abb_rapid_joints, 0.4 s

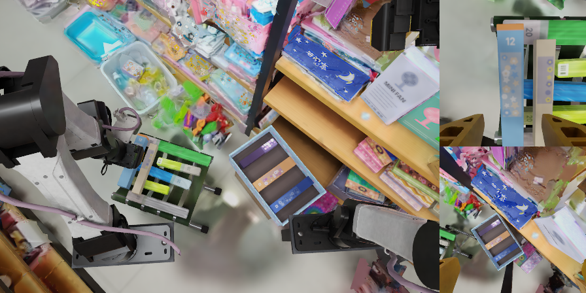R joints -13 77 97 -84 -5 -11, 273 -279 308, 45 -2 -89, -2 -100 1, 94. L joints 12 121 28 12 6 32, 241 267 -132, 18 -6 -98, -35 -93 -1, 44. Camera -2 27 704, 28 -2 -96, -6 -100 0
T_ROB_R: MoveAbsJ [-13.0,77.0,97.3,-83.9,-4.6,-10.6], vmax, fine, tool0;
T_ROB_R: g_MoveTo 94.0;
T_ROB_L: MoveAbsJ [12.3,120.6,28.1,11.7,6.3,32.5], vmax, fine, tool0;
T_ROB_L: g_MoveTo 44.4;

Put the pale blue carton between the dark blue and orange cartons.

T_ROB_L: MoveAbsJ [12.2,124.0,29.0,14.5,6.5,32.0], vmax, fine, tool0;
T_ROB_L: g_MoveTo 45.0;
